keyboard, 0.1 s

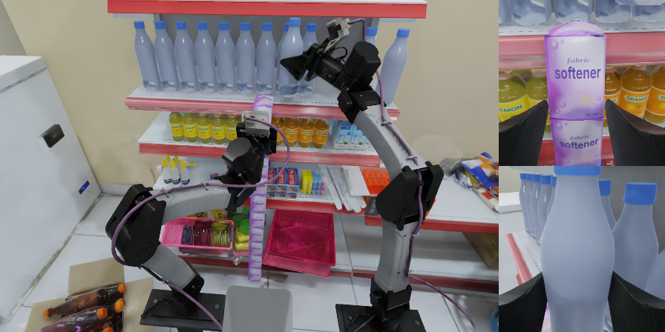R 114 236 804, -75 -36 56, 60 1 80, 53. L 33 421 733, 16 -33 93, 99 1 -16, 57. Camera 1228, 0 61 80, 100 0 0

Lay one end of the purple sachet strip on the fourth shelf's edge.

R> a10 w2 x40 L> x10
